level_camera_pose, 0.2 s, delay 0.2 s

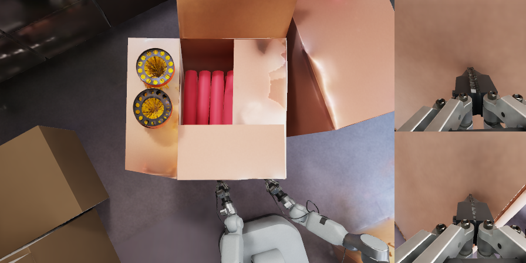R 402 1380 -153, -56 38 74, 67 -31 67, 0. L 128 1368 -157, -26 38 89, 82 -40 41, 0. Camera 1794, 0 100 8, 100 0 0
R601845212444538574567469567000 L532842211474538589582460541000

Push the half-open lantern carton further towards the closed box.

R607842220447536577570467563000 L538836216477533591583458536000
